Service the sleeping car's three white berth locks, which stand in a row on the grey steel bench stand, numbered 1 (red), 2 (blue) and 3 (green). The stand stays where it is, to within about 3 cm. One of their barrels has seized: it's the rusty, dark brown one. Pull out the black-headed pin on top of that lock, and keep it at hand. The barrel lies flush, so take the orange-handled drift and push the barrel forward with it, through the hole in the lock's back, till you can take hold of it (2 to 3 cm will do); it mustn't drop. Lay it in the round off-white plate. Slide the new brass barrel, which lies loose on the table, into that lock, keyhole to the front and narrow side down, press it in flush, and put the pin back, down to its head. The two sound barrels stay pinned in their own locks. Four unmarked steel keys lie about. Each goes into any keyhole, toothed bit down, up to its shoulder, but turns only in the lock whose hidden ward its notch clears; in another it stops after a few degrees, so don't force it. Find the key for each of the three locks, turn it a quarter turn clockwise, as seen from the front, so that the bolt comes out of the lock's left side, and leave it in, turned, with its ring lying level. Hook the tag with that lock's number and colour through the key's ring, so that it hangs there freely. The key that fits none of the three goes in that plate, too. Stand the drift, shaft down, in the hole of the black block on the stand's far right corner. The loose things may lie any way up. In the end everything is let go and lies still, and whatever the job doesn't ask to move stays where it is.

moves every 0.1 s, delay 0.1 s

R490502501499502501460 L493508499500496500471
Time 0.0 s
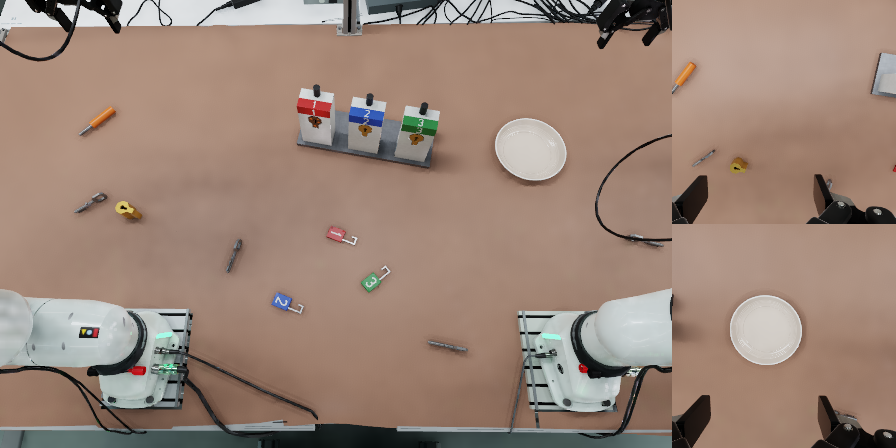C572 R639667399501599487600500505088e637597289 L384647394501600497600499493089e376594280

R480504501499504501460 L487517499500493499471
R463507502497511503460 L479525497499485498472
R450509502496517505473 L475529494499479497488
R435510503494524507489 L471533490499471496500
R427509504493529508500 L470534486500466495500
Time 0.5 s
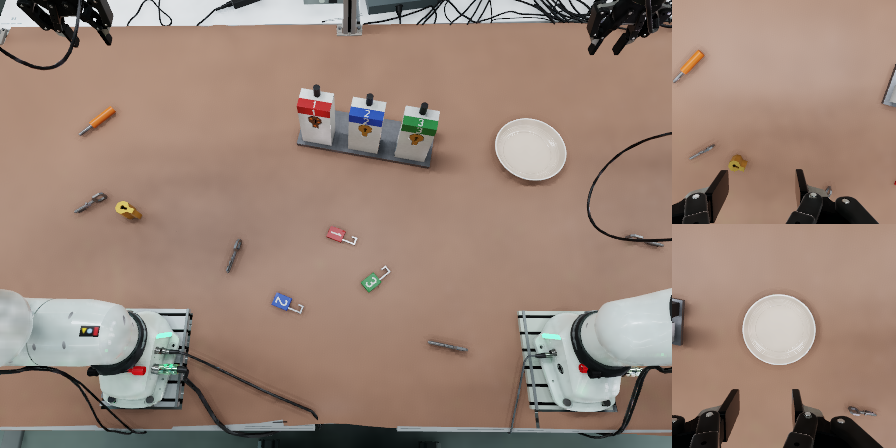C572 R629670399497599485600502495046e636598291 L377655394501600495600499508060e375594280

R418509506492531509500 L467537483500461494500
R413508507492532509500 L464539480500459493500
R410509508492532509500 L461541480500458493500
R409509509492532509500 L459542482500457493500
R409510509492531509500 L458544486500457494500
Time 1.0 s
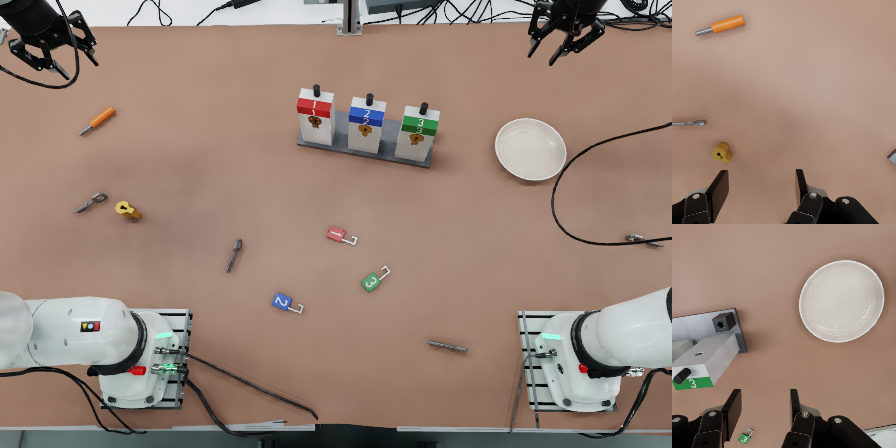C572 R599675399480596481590511457044e633600296 L362671392508600495584496554060e372593278

R410510509493530509500 L457545491500457494500
R410510509493529508500 L457546498500457494500
R410511508493529508500 L456547504500457494500
R409512507492529508500 L455549514499457493500
R410514507492530509500 L454552521499457493500
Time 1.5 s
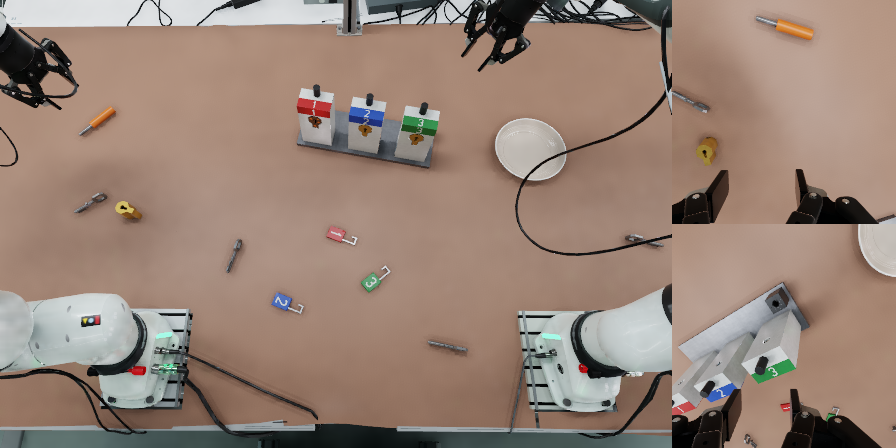C572 R565680402463591483567514427044e627603300 L343689390515599501544492590060e369594279

R411516507492530509500 L454553528498458494500
R412517506492531509500 L454554533498458494500
R413519505492531509500 L456552539498458494500
R413520505491532509500 L457549545498457494500
R418522505491532509500 L461546548498458494500
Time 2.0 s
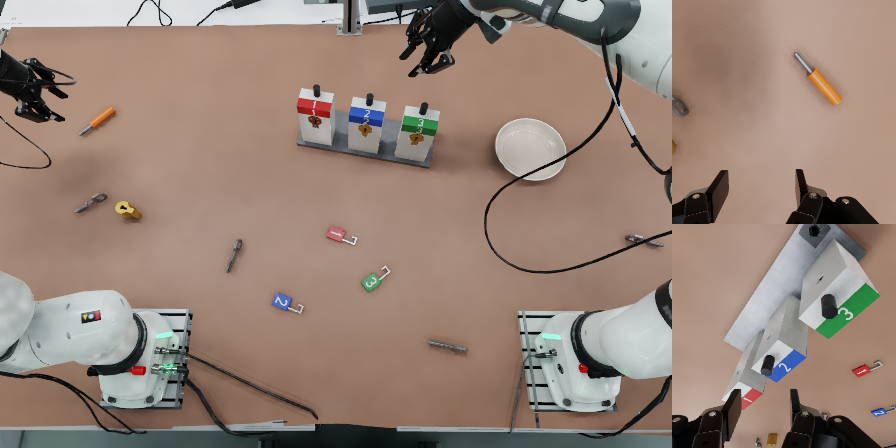C572 R531686405449586493534512407044e619607304 L326710397519598508491493599060e363599293

R422523506491532510500 L464544549498460495500
R432523506492531510500 L470541546498463495500
R440523506492530509500 L475537543498466496500
R450523506493525508500 L480535540499470496500
R456523506493522507500 L483534538500473496500
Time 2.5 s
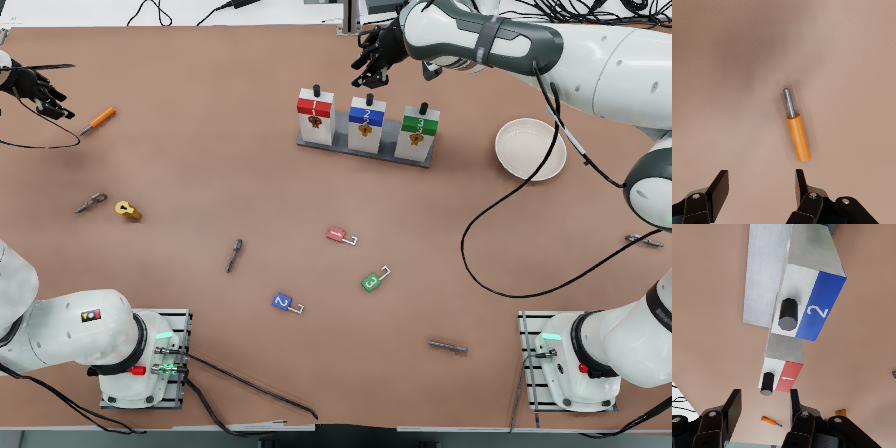C572 R503696407440580507496506400044e610613308 L315727411519597514445498584060e358609309

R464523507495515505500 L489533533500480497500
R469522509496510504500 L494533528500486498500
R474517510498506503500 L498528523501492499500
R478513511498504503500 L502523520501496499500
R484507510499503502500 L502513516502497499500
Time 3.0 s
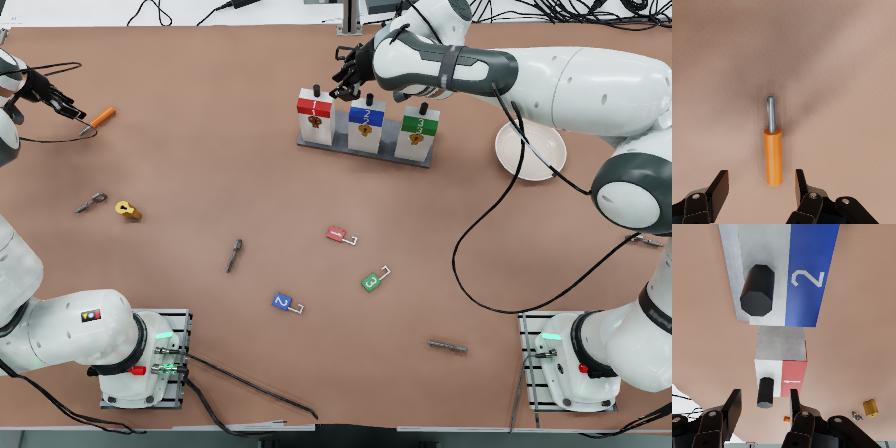C572 R492705407438578512482501402044e603619311 L312741418518597517430501571060e355617318

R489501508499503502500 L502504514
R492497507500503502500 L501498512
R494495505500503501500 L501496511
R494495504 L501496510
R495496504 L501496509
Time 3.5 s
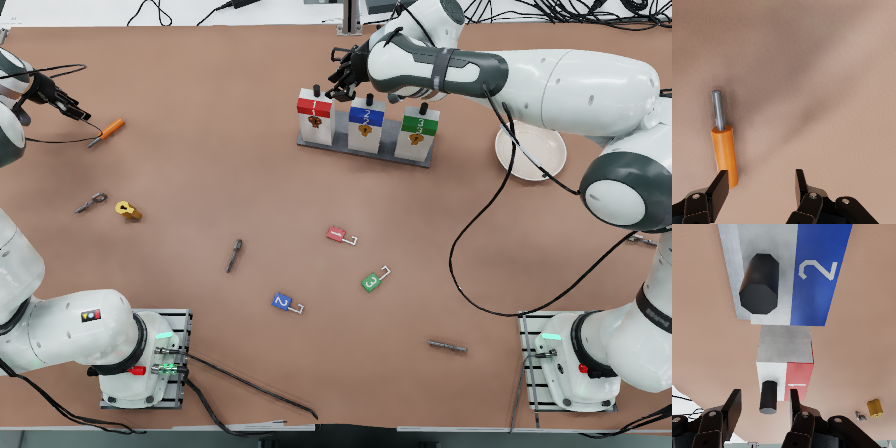C572 R490707409438577513481501402044e601621312 L312744419518597517429501571060e355620320

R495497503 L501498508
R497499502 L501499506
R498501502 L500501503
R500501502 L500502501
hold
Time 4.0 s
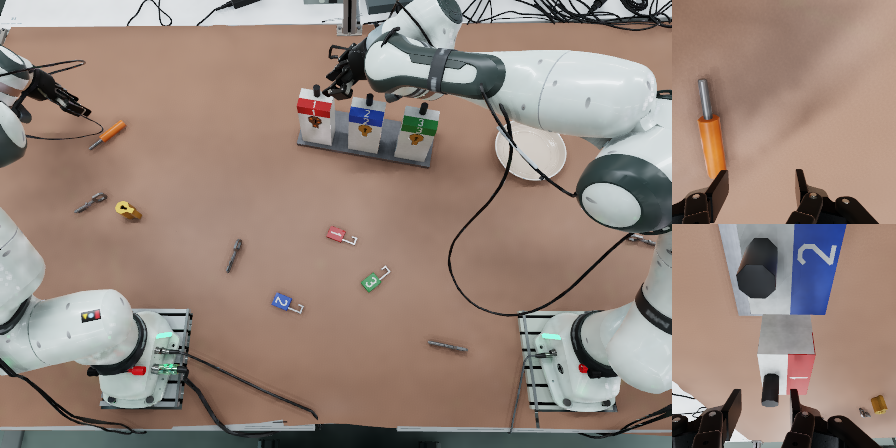C572 R488706409438577514479500402044e600622312 L313743422519596519428500570060e355620320

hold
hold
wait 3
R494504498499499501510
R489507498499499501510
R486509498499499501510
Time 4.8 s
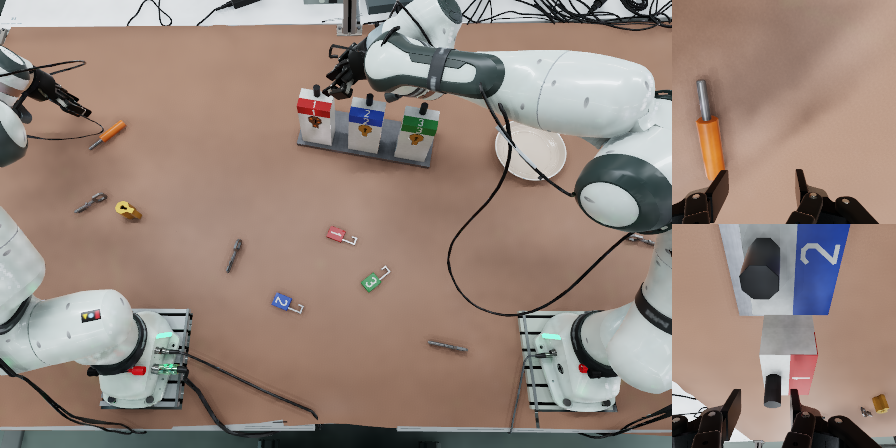C572 R488707410438577514478500402049e600622312 L312743422519596519428500569060e355620321

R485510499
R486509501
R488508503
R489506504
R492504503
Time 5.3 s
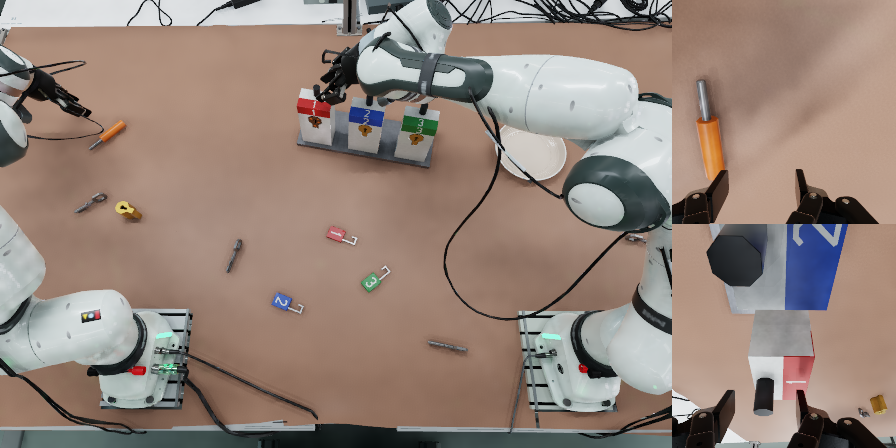C572 R484710409437577512479499402054e598626314 L312743422518596519428500570060e355620321

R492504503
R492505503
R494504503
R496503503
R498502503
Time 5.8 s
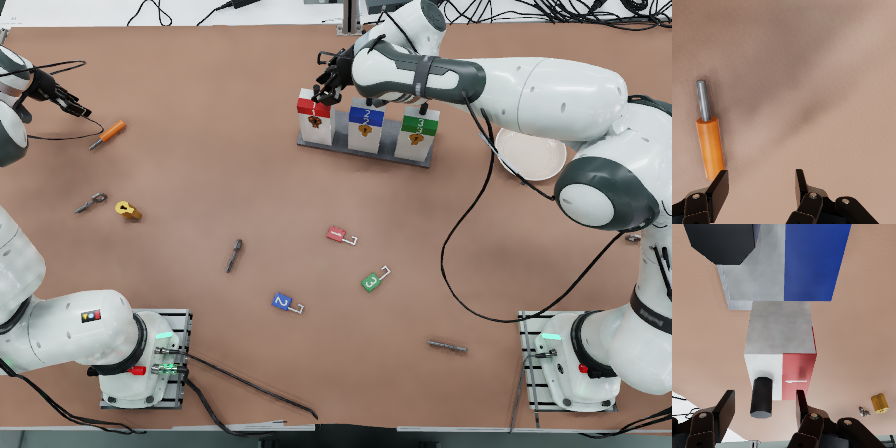C572 R481711410436576512480499402054e596628315 L312743422518596519428500570060e355620321

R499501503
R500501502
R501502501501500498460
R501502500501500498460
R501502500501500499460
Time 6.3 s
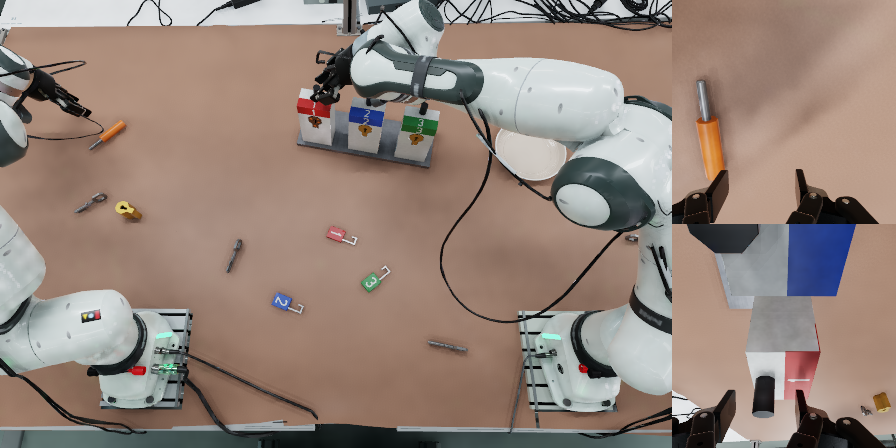C572 R481712410436576513479499402045e596629315 L312743422518596519428500570060e355620321

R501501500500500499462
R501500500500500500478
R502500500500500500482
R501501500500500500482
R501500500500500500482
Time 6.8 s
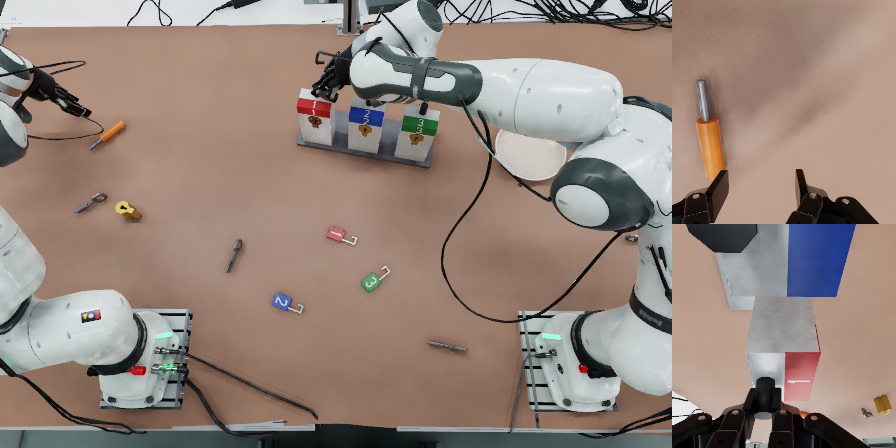C572 R481712410437577513479499402017e595629315 L312743422518596519428500570060e355620321

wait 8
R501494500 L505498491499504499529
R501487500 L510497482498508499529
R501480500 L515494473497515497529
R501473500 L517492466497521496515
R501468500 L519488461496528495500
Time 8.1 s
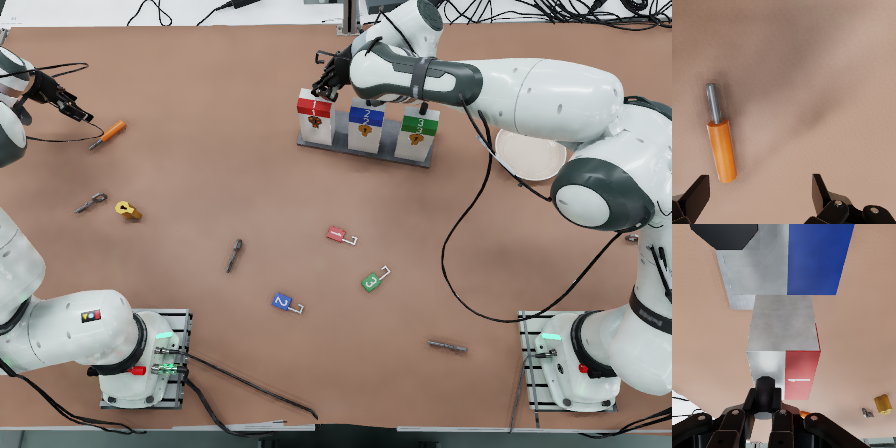C572 R480711410437577513479499402017e596628315 L315743419522596516433503575088e355619320

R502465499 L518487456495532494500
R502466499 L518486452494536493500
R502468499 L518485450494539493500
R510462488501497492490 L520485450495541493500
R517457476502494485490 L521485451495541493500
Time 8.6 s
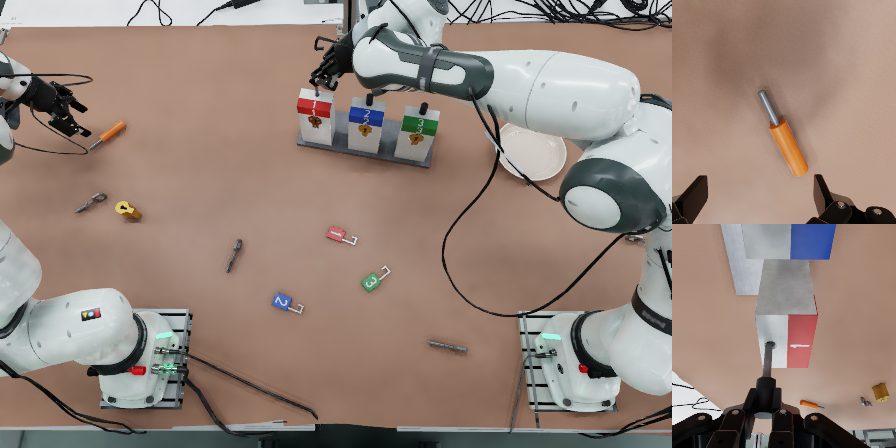C572 R481701411437577514479500402017e597625312 L324739404535594499469513594089e355616316

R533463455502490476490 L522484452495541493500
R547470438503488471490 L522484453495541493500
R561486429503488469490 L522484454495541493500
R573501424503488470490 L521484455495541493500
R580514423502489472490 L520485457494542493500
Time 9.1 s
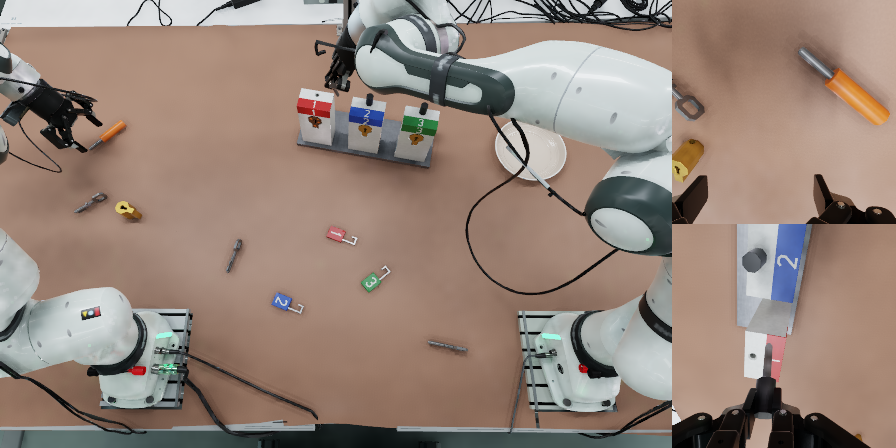C572 R492691398462592512493510401017e600615302 L334734388539588474520519596089e355613314

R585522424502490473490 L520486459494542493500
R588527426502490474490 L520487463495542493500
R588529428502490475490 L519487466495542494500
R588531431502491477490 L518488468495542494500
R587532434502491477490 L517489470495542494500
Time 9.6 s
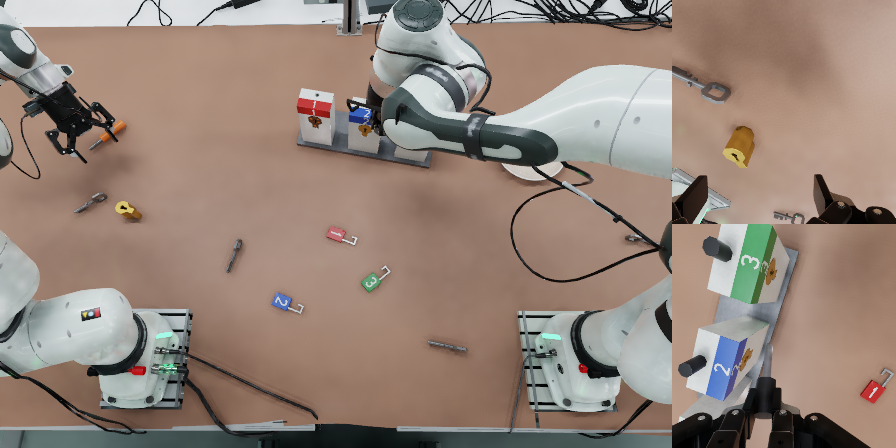C572 R519700376495599514511515402017e609602288 L344730375531581451566519573089e359612314

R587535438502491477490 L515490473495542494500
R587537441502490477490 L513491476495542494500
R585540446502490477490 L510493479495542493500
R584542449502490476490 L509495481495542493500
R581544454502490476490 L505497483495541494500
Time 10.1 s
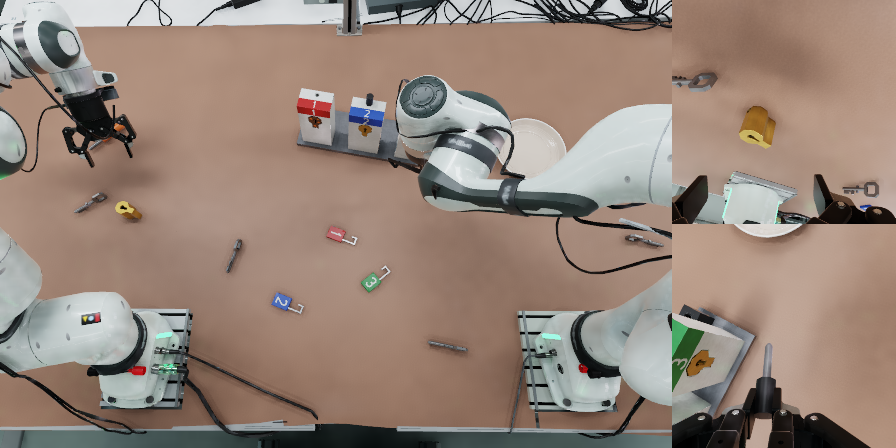C572 R549716358523595519527513405017e617597279 L353727366511575435594513531089e364611314

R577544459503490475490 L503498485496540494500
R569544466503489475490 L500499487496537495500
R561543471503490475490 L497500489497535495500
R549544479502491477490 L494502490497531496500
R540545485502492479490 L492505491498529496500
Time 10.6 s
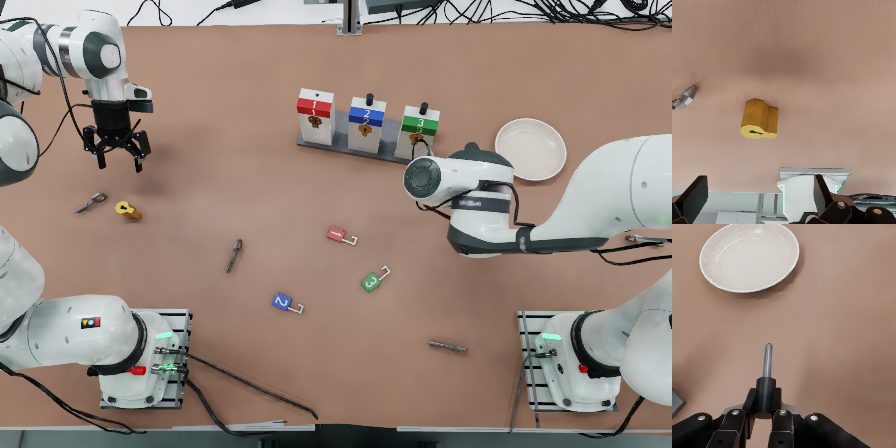C572 R575734347548583529542507410017e617597279 L358729361488571430599504487089e370610313

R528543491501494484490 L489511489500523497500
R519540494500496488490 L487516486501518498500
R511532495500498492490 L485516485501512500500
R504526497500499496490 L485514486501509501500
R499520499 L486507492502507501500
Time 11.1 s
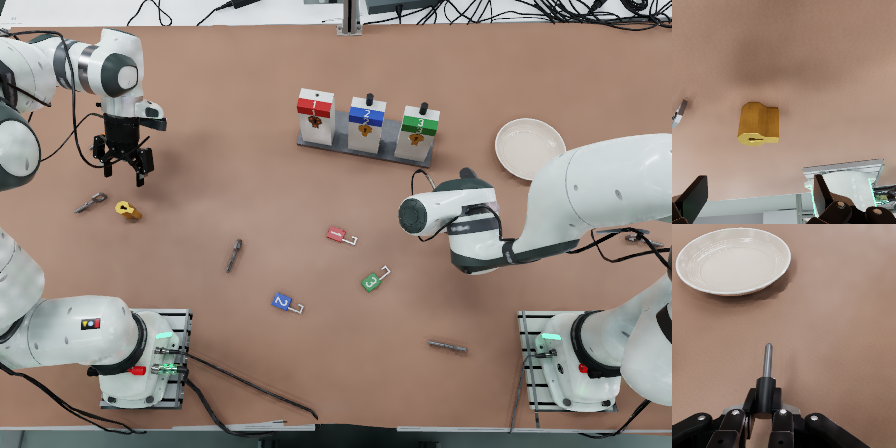C572 R584749344559573533548500412017e606602286 L357734355478570432595499468089e371609312

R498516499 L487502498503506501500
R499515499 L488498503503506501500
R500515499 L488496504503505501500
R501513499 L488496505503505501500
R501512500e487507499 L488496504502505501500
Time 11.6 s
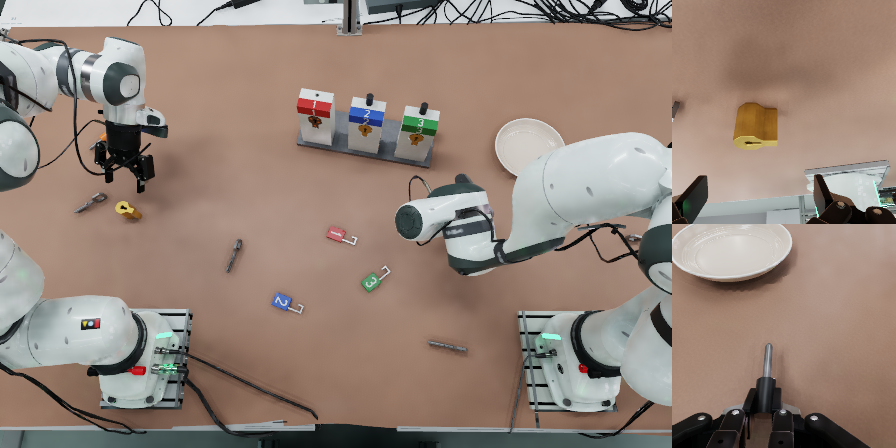C572 R584755344560573533549500413017e602606289 L357736353477570432594499467089e371609312

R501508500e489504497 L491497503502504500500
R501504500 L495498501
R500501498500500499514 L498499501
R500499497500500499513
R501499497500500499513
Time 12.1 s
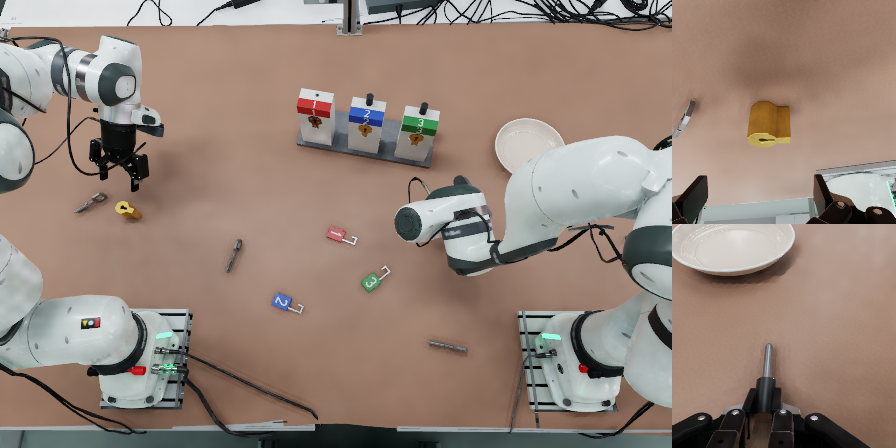C572 R584758345560573534549500413021e599607289 L354735354474571434593500463089e371608310

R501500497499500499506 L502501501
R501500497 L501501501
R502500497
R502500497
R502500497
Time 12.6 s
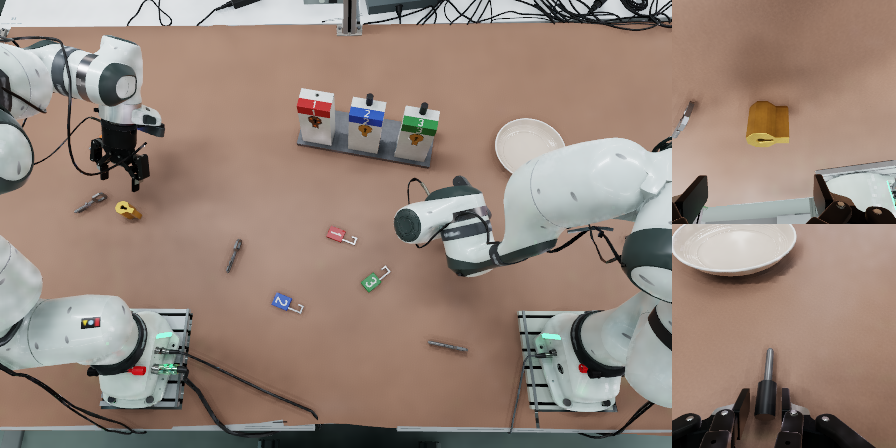C572 R584758345560573534550500413030e599607289 L354735354474571435593499463089e371608310

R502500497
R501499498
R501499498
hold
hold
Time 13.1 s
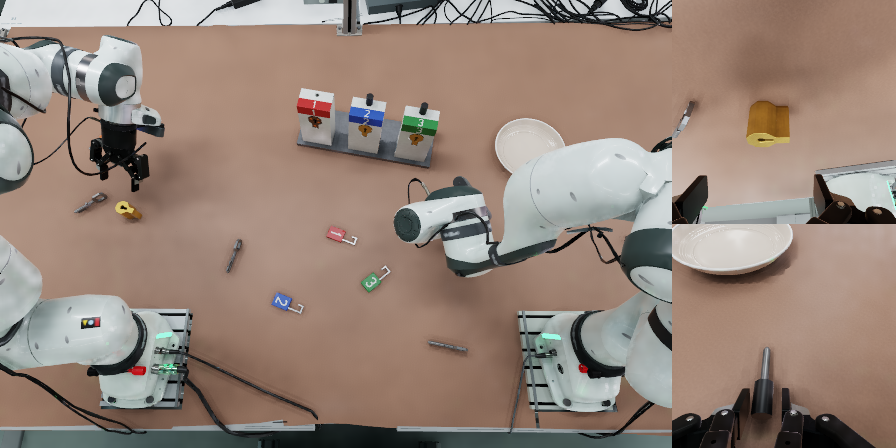C572 R584758344560573533549500413030e599607289 L354735354474571435593499463089e371608310

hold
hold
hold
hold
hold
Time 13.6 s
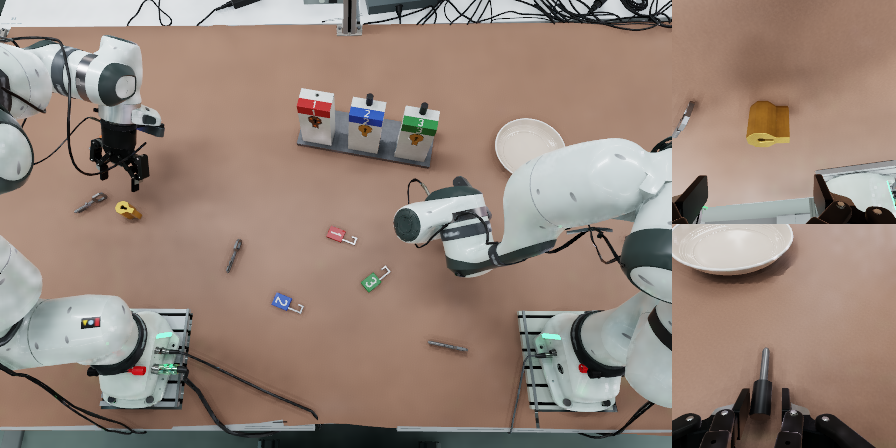C572 R584758344560573533549499413030e599607288 L354735354474571435593499463089e371608310

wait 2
R496491498 L496501507500496502471
R492483495 L493500513501492503471
R487475493 L489499518502484504472
R482468493 L488498521502479505488
R481459492498502502500 L488496522502471505500
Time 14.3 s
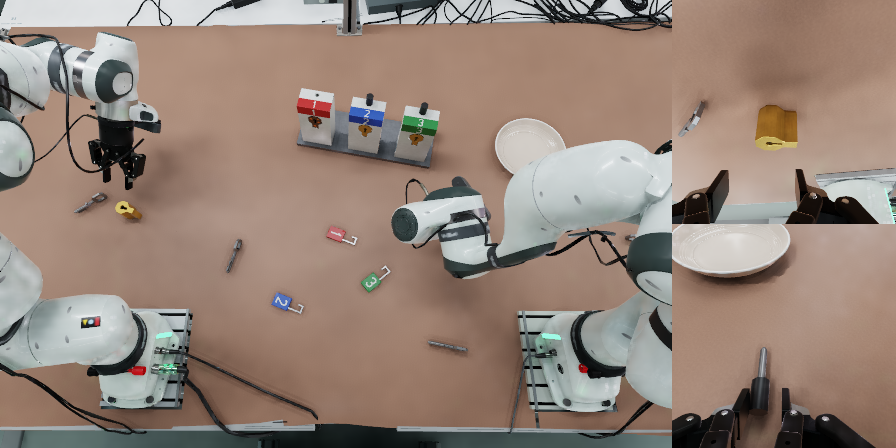C572 R583755342561572532549498413030e600606287 L351735357476572435595504469060e370609312

R482452491494504504500 L491496524503466505500
R494442497486507509500 L491495527504462505500
R506435503479510514500 L491494529505460506500
R527430514478509521500 L490492531505459506500
R544428524479508526500 L490491533505459506500
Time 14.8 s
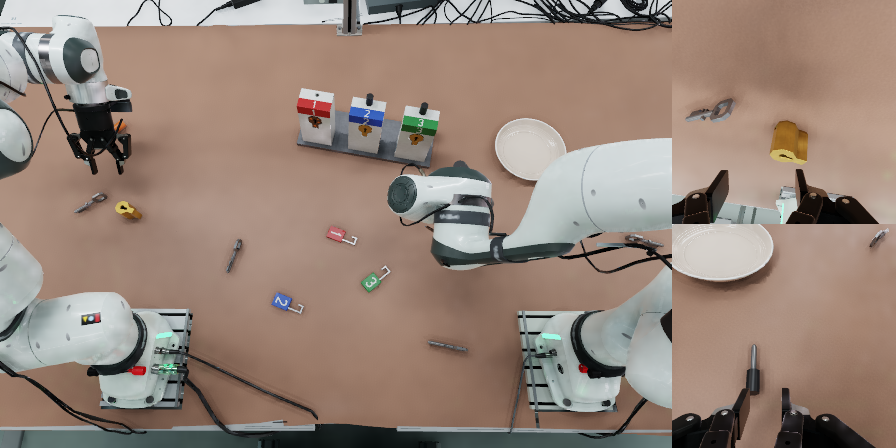C572 R578738338557581515542486410030e612599280 L345734365496575434599514510060e364613316

R556433526484505528500 L489490534505459506500
R561440521489503528500 L489489535504459506500
R557448515495501527500 L489489535504458506500
R550455512499500526500 L488490536505459506500
R542461511502498524500 L488490536505459507500
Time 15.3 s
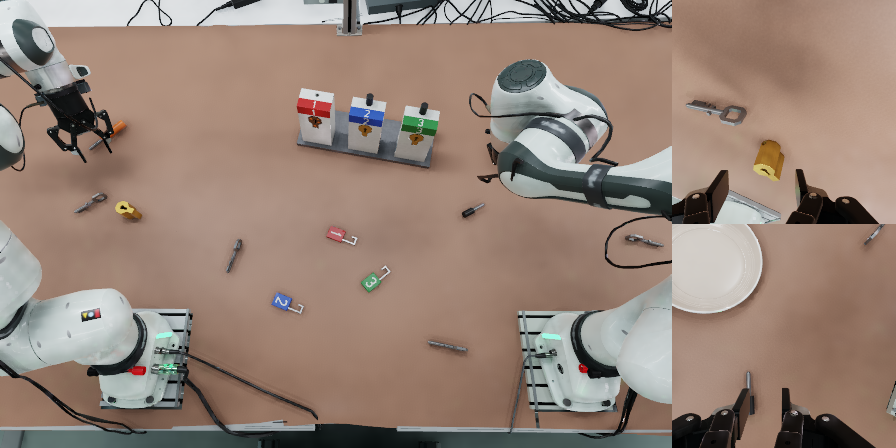C572 R597715348528596493543481412030e640593267 L338731376519581444579521558060e358616318

R536465512505498522500 L488491537506459507500
R530469512507498518500 L488492537506459507500
R526472511508498515500 L487493537507459507500
R520477509507499510500 L488492535507459507500
R517480508506500507500 L488491534507459507500
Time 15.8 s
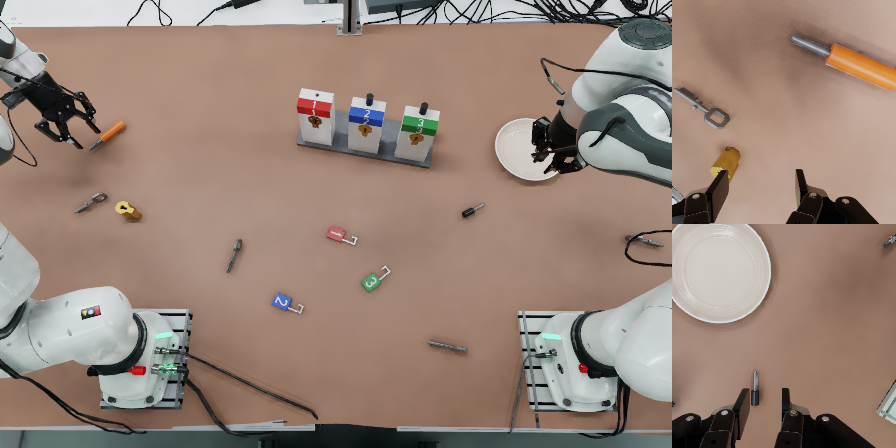C572 R610702352505600495549494413030e657595254 L332730388533587464539523589060e354616317

R511487506504501504500 L490491530507459507500
R508492505503501502500 L492490527508459507500
R507496504 L494491522508458507500
R506497503 L496492518508458507500
R507497503 L499493514507460507500
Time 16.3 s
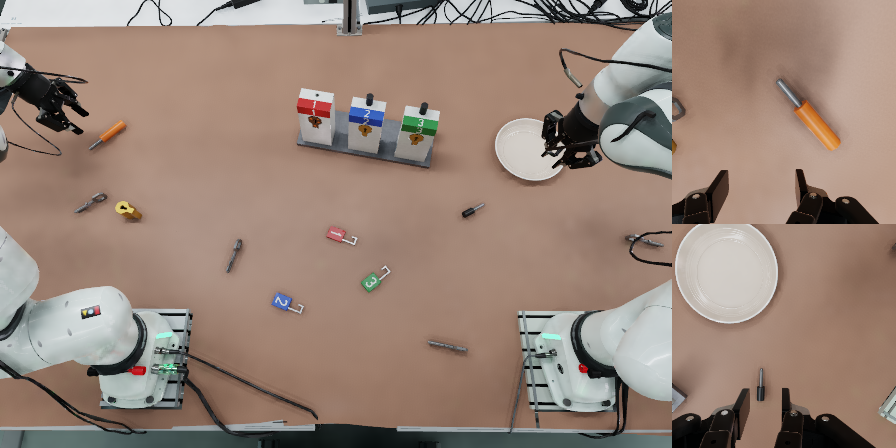C572 R612699353500600498551498414030e661597250 L325731400534593488489516598060e354614315

R507497503502502500500 L502495511507462506500
R506497503 L504497509507465506500
R504497503 L505498507507467505500
R502498502 L505500504506470504500
L505501503505472504500
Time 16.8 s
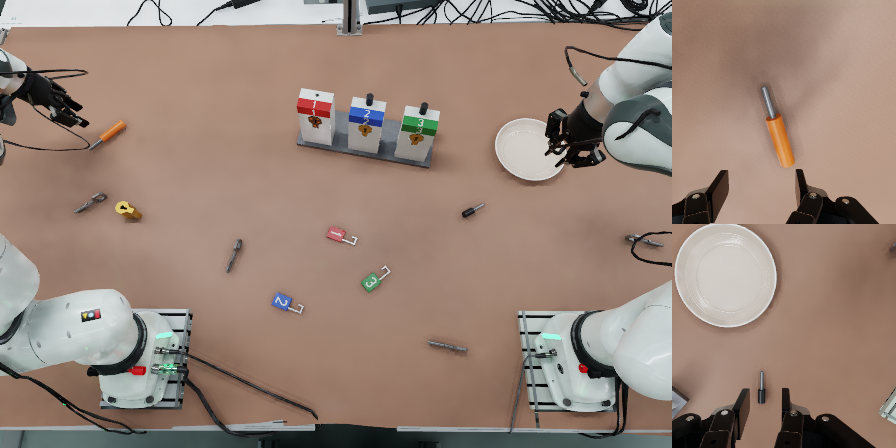C572 R613698353500600498549499413030e661597249 L322733407525597509447506585060e358610311

L506507502504478502500
L508512502504483501500
L509514501503489500500
L507515501502492500500
L505510502502495499500
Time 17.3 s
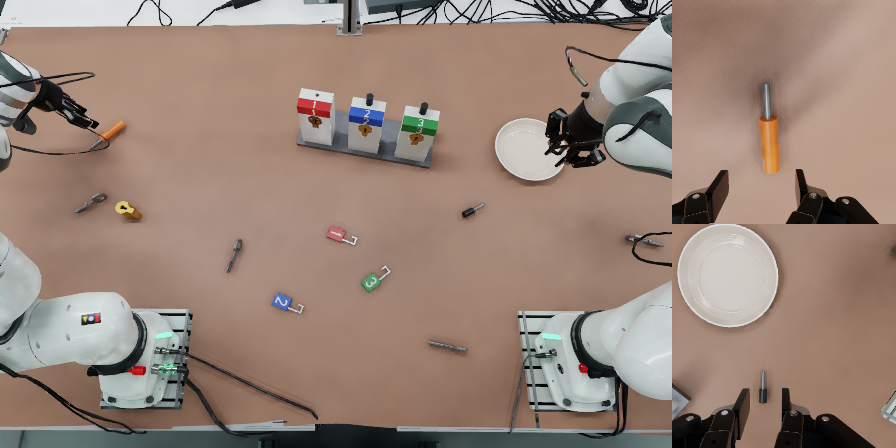C572 R613698353500600499549500413030e661597248 L324738409518597516431501573060e360609311

L503505503502496499500
L502501503502496499500
L502498504502496499500
L502497504503497499500
L502497504503497499500
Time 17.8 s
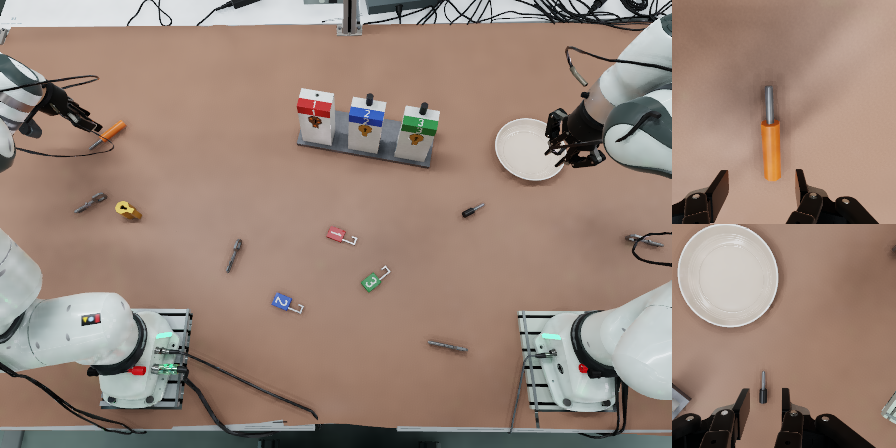C572 R613698353500600499549500413030e661597248 L324741408518597516430501571060e361610312

L502497502502498500500
L502498500
L501499498
L500499497
L500498497
